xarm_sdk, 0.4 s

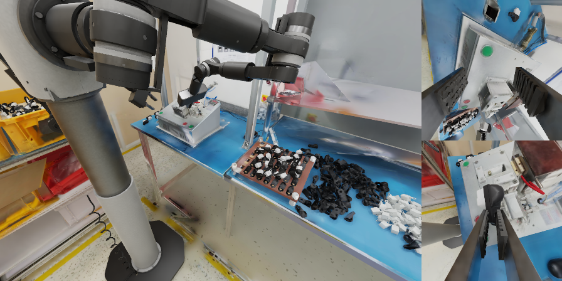R 461 -114 237, 32 57 -76, 93 -36 13, 10. L 415 133 200, 62 -16 -77, 76 36 54, 58. Camera -212 -737 629, 67 47 -57, 58 -82 0
right.set_servo_cartesian([460.6, -114.2, 236.5, 170.4, -39.7, 75.1])
right.set_gripper_position(109)
left.set_servo_cartesian([414.6, 132.8, 200.3, 144.7, 20.4, 101.4])
left.set_gripper_position(619)

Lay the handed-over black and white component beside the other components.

right.set_servo_cartesian([434.6, -23.7, 230.2, 156.0, -28.5, 113.7])
right.set_gripper_position(0)
left.set_servo_cartesian([395.3, 59.4, 240.2, 140.3, 9.7, 79.6])
left.set_gripper_position(621)
